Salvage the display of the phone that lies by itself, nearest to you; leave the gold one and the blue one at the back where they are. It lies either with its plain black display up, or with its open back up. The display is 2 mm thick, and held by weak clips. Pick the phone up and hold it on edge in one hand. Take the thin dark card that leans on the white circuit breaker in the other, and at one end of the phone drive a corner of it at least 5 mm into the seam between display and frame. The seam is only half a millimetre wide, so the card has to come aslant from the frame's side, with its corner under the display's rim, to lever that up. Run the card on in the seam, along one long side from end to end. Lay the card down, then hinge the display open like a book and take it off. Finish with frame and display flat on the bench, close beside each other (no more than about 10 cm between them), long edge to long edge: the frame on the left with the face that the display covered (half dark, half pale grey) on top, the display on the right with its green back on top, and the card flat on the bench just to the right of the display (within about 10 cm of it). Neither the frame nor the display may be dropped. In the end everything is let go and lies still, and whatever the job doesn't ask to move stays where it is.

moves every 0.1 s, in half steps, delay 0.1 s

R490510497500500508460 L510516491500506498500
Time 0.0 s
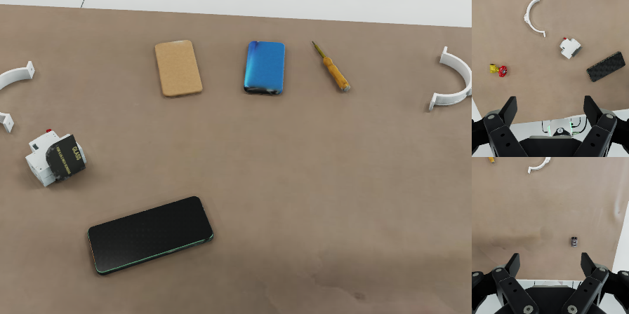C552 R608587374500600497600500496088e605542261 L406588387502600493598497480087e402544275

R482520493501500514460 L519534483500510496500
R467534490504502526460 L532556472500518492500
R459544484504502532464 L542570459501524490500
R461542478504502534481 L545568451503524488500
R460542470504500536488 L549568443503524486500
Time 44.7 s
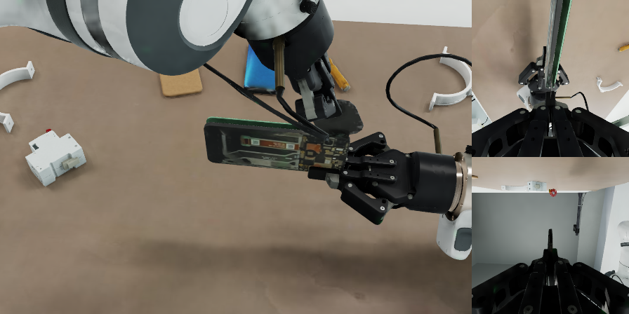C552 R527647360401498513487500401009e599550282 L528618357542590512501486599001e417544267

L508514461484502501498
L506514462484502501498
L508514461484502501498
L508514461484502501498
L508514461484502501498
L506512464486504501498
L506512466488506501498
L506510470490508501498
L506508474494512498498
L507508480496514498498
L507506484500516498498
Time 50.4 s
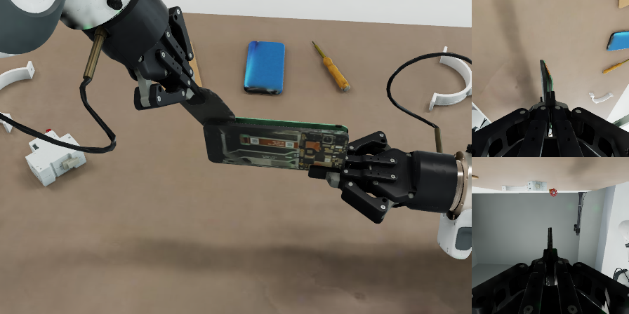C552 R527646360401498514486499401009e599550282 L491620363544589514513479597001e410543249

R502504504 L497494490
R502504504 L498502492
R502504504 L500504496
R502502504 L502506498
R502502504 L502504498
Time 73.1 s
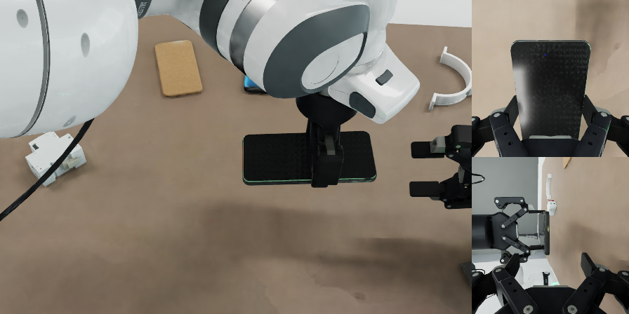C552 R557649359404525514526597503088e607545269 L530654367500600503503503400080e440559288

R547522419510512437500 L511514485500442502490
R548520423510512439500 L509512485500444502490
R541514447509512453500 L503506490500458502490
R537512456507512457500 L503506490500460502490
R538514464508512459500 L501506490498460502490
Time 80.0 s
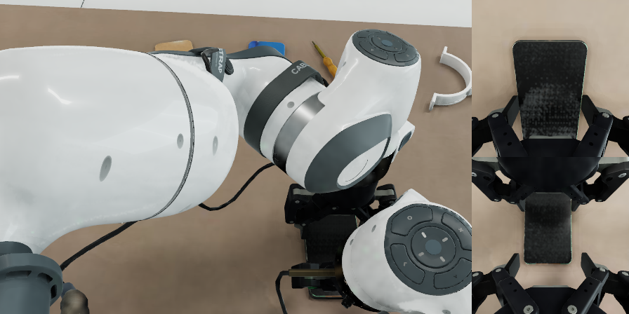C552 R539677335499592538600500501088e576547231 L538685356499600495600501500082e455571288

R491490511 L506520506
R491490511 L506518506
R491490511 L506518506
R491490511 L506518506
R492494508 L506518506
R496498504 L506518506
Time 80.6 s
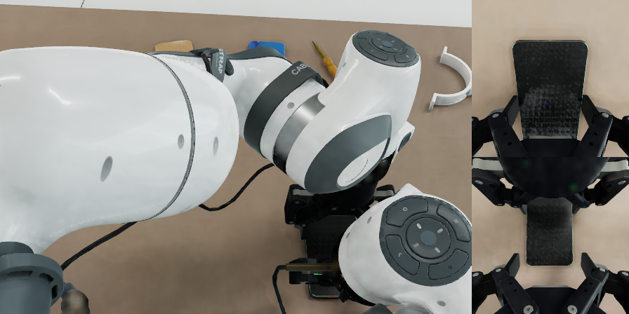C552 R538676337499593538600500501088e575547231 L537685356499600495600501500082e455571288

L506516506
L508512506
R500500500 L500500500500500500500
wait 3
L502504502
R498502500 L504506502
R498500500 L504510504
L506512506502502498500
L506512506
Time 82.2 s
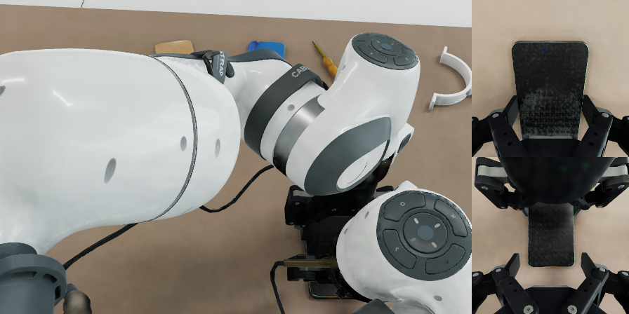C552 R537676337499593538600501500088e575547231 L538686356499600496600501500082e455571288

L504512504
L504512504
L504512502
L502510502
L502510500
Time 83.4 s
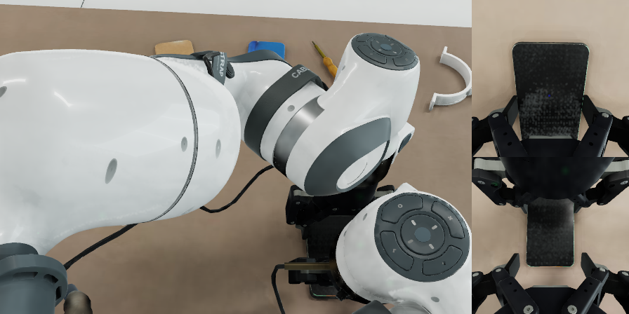C552 R538678337501593537600499500088e574547231 L538686357500600496600500500082e455571288

R502524504 L496490496
R498526502 L496486496506500500500
R496526502 L494486496
R492526502 L492484496
R490524503498500506500 L488484495
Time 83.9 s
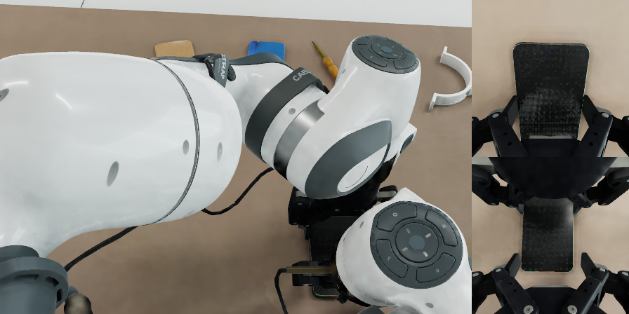C552 R540681338503592538600497500088e571548234 L539686357501600497600499500082e455571288

R486522503498500508500 L488484497
R482516501498500508500 L486484497
R478512499499500510500 L486484497
R482512493497502510500 L486484497
R483514489495502510500 L486484497
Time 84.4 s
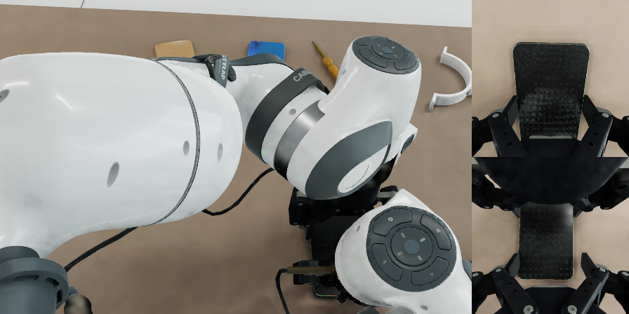C552 R541683340503592539600496500088e568549236 L539686357501600498600499500082e455571288

R483512487494500508500 L486484497
R485512487494500508500 L486484495
R485512485494500508500 L488486495
R485512485494500508500 L488488497
R485512485494500508500 L490492499
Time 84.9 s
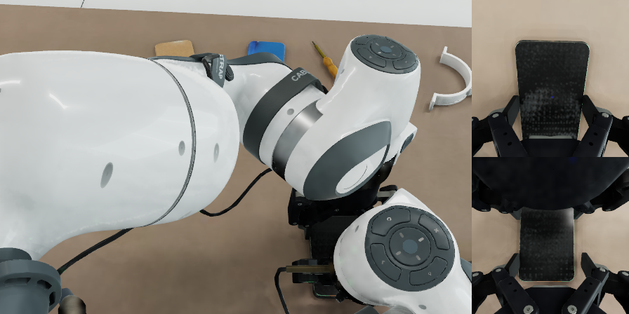C552 R540683341503592540600496500088e568550237 L539685356501600498600499500082e455570287

R485512485494500508500 L490496501
R485512485494500508500 L492496502
R485512485494500508500 L492496502
R485512485494500508500 L492496502
R485512485494500508500 L492496502
R485512485494500508500 L492496502
R485512485494500508500 L492496502
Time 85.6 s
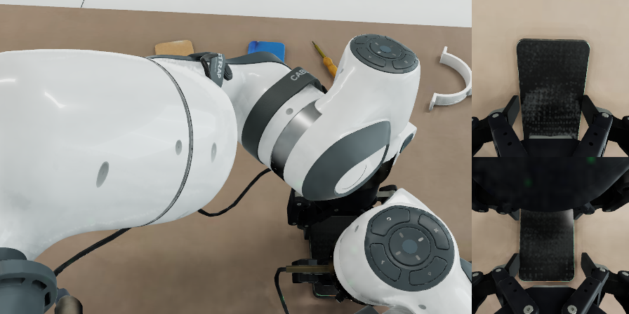C552 R540683341503592540600496500088e568550237 L539684356501600499600499500082e454570287

R485512485494502508500 L492498500
R487512485494502508500 L494498500
R487512485494502508500 L496498498
R487512485494500508500
R487512485494500508500
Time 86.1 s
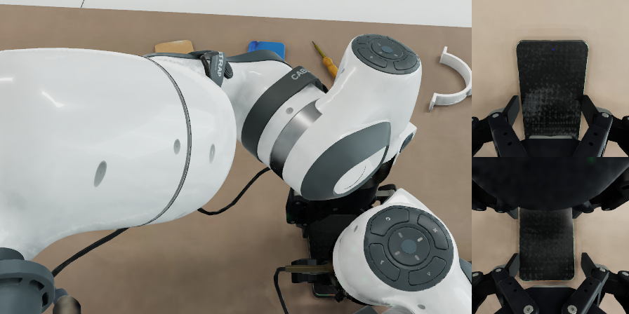C552 R540683341503592540600496500088e568550237 L538684357500600500600500500082e454569287

R487512485494500508500
R487512485494500508500
R487512485494500508500
R487512485494500508500
R487512485494500508500
R489510485494500508500
R489508485494500508500
R491506486494500508500
R491504486494500508500 L500502498
R493502486494500508500
R493500486494500508500
R493502486494500508500
R491502485494500508500
R489504483494498508500 L504498502
R487504483494498508500 L506498502
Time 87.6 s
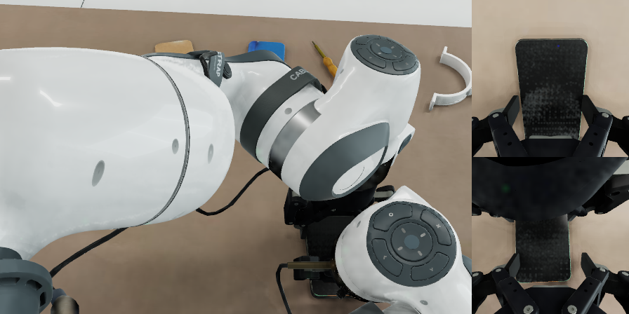C552 R541683341504592539600497499088e568549237 L537684356500600499600500500082e454569286

R487504483494498508495 L506498502
R487506483494498508495 L506500502
R487506483494498508487 L506500502500502498491
R487506483494498508492 L506500502500502498491
R487506483494498508493 L506500502500502498492
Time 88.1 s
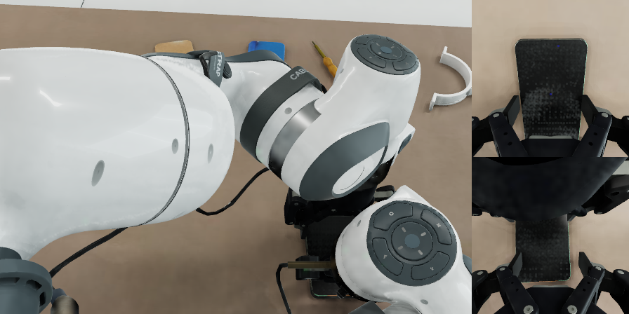C552 R541682341503592540600497499078e569549237 L537684356500600499600500500080e454569286

R491508481494498506500 L504500502
R491508481494498508500 L504500502
R491508481494498508500 L504500502
R491508481494498508500 L504500502
R491508483494498508500 L504500502
R491508483494498508500 L504500502
R489508483494500508500 L504500502
R487508483494500508500 L504500502
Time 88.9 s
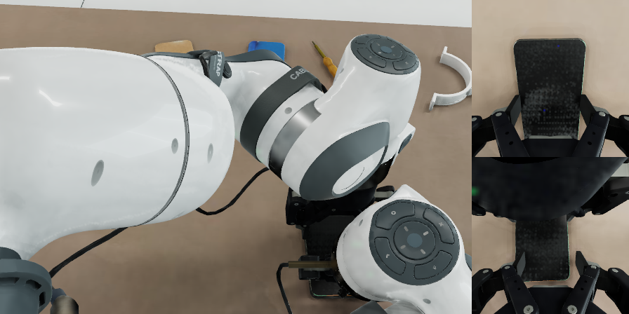C552 R541682341503592539600497499075e569549237 L537684356500600499600500500078e454569286

R487508485494498506500 L504500502
R489508485496498506500 L504500502
R489508485496498506500 L504500502
R489508485496500506500 L504500502
R489508485496500506500 L504500502
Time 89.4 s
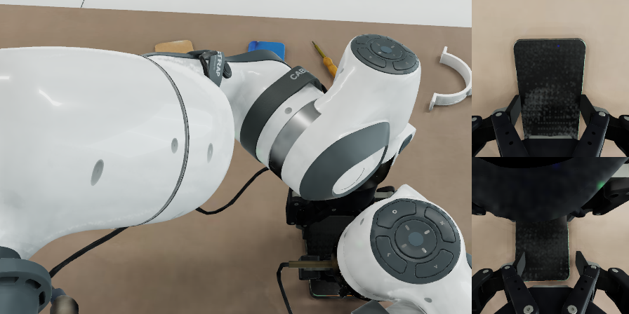C552 R541682341503592539600497500075e570549237 L537684356500600499600500499078e454569287

R489508485496500506500 L504500502
R489508485496500506500 L504500502
R489508485496500506500 L504500502
R489508485496500506500 L504500502
R489508485496498506500 L504500502
R493508488496498504500 L504500502
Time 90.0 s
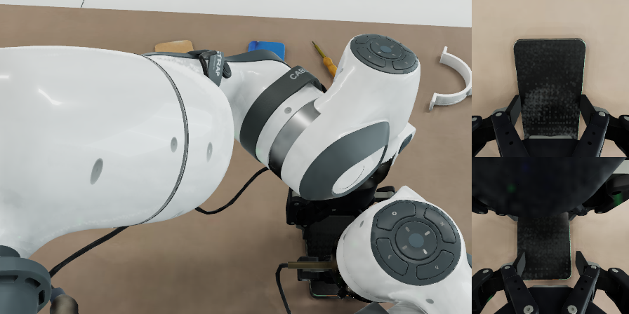C552 R540682340502592539600499499075e571548238 L538684356500600499600500499078e454569287

R495506490 L504500502
R498506492 L504500502
R498506492 L504500502
R498506492 L502500502
R500506492
R498504492498500500514
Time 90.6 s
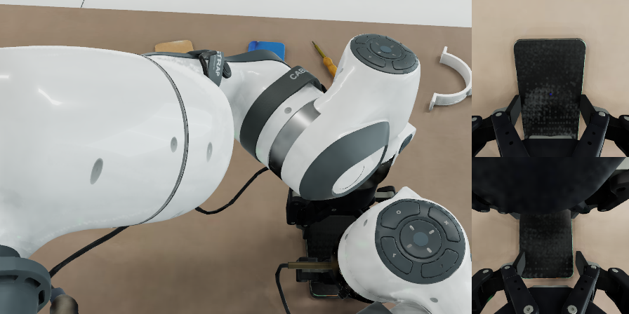C552 R540682340500592538600500499075e572548239 L538684356500600499600500499078e454569287

R498500492498500500514
R498496494498500500512
R498490498
R498488504 L498504498
R496488504 L498504496
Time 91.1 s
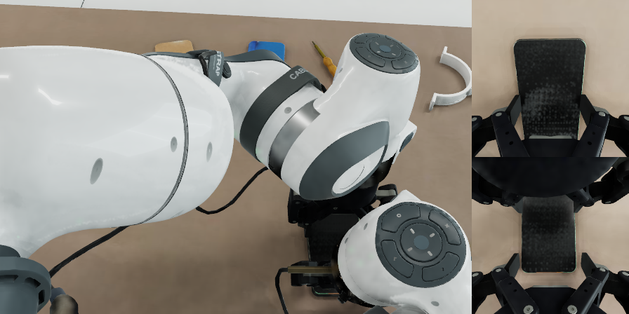C552 R539683338500593537600500500088e573547239 L538684357501600500600499499078e454569287

R496490504500500500500 L498502496
R494492504 L498504496
R494492506 L498504496
R494494506500498500500 L498504496
R494496506 L498504496
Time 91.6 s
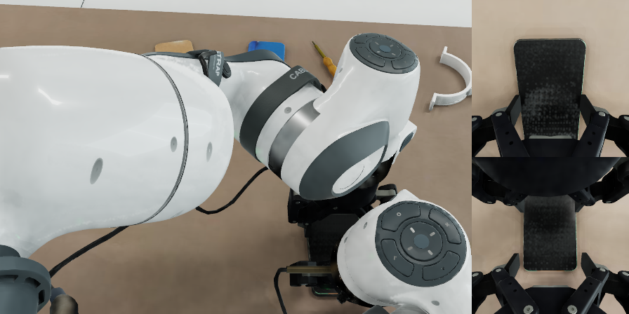C552 R539682338500593537600500500088e573547238 L538684357501600500600499499078e454569287

R494498506 L498504496
R494502506 L498502496
R494506508 L498502496
R496510508 L498502496
R497510512 L498502496
R497508514 L498502496
R495508514 L498502498
R495504514
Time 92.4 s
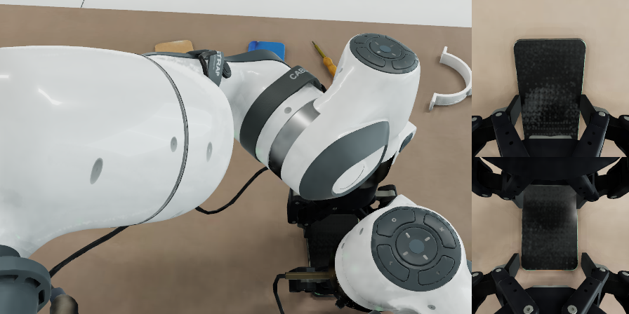C552 R539684337500593536600499501088e572547240 L538684357501600499600499499078e454569287

R495502514
R495498514
R495496514
R495496514
R495496514
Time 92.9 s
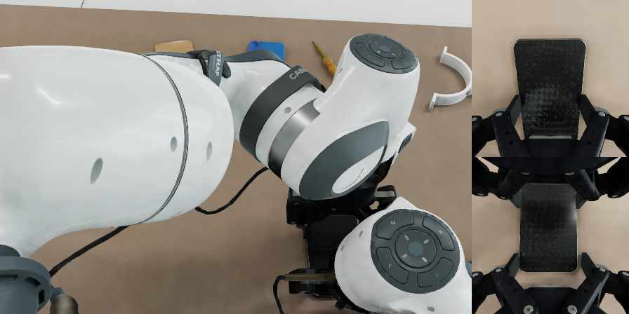C552 R539685337500593536600499501088e572547241 L538684356501600499600499499078e454569287

R495496514
R495496514
R495496514
R495496512
R495496510
R494496506
R494498504
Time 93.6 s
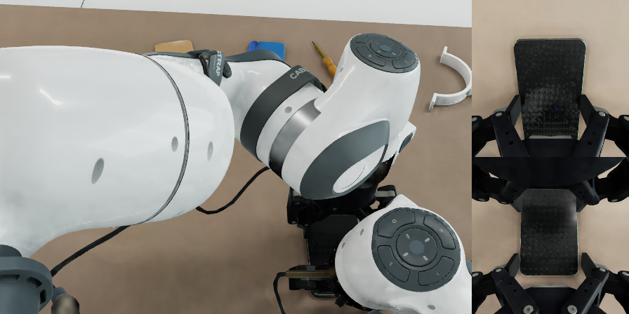C552 R539685339500593537600500501088e571548241 L538684357501600499600499499078e454569287

R494498502
R496498502
R496498502
R496496502
R496496502
R496498502
R496498502
R496498502
R496496502
R498496504
R498498502
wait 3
R500498502
hold
R500496502
R502496502
R502496502500500500494
R502496502500500500494
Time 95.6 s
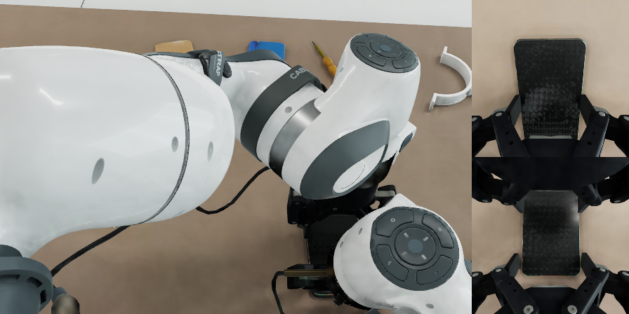C552 R538685339499593537600500501088e571548242 L538684357501600499600499499078e454569287

R502496502500500500487
R502496502500500500492
R500496502500500500493
R500498500500500500494
R500498500500500500495
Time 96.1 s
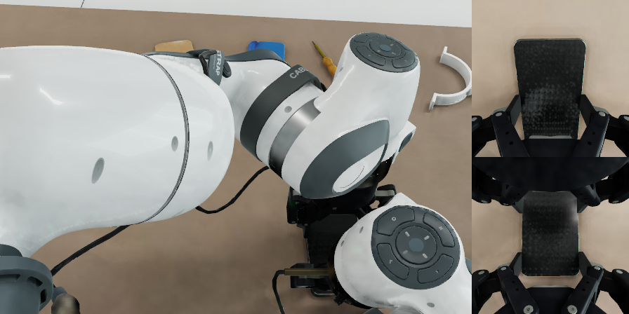C552 R538685339499593537600500501080e572548242 L538684357501600499600499500078e454569287

hold
hold
hold
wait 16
L500500498500500496490
L500498498499500490490
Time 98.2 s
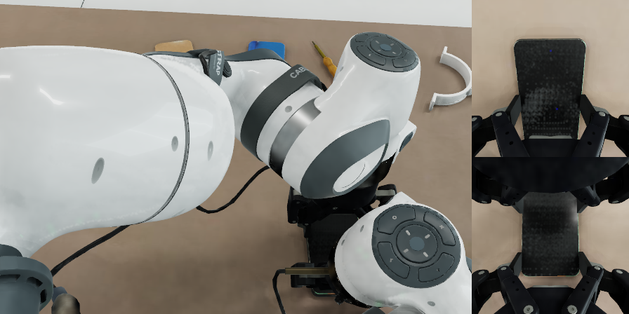C552 R539685339499593537600500501080e572547242 L538684357501600499600499499078e454569287

L500496498501500486490
L500494500501500480490
L500492500501500476490
L500492500500500474490
R500500500 L500490500500500474490
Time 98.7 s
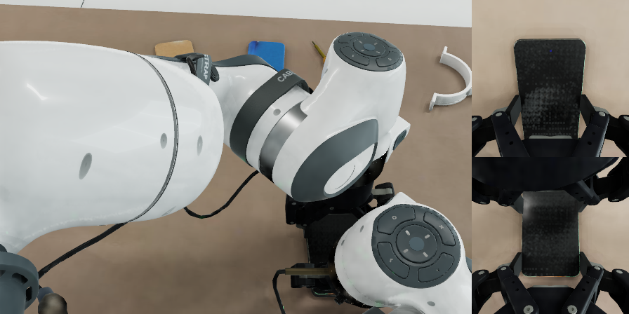C552 R539685339499593537600500501080e572547242 L538683357507600499600493500078e452567286

L500490498500500474490
L500488498500500472490
L500488498500500472490
L498486498500500472490
L498486498500500472490
